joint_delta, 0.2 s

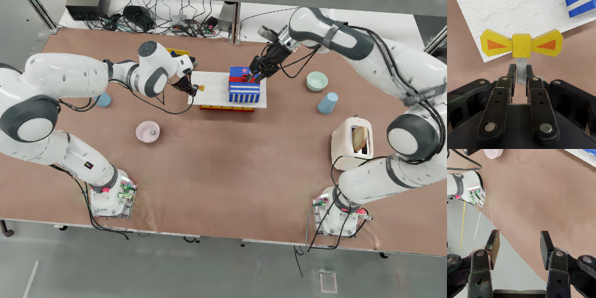R joints 13 -6 20 -114 43 108 -8, 361 -83 399, -32 55 -78, 37 -68 -63, 45. L joints -30 -12 -13 -146 -19 156 -8, 389 177 239, 20 -31 -93, -32 -92 24, 11. Camera -292 -4 1190, 40 2 -92, 8 -100 2

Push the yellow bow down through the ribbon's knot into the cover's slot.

R515579514566534515488499 L468485500507467519557489
